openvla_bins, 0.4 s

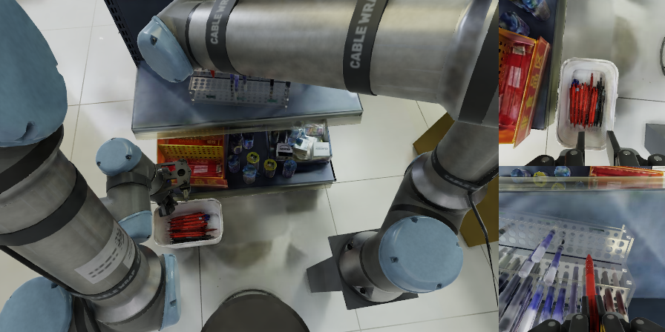R -101 -293 688, -1 11 99, -100 10 -2, 9. L -219 96 815, 9 37 92, 21 90 -38, 24. Camera 1250, 0 -42 -91

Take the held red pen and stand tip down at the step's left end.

128 128 128 128 128 128 0 128 128 128 128 128 128 71
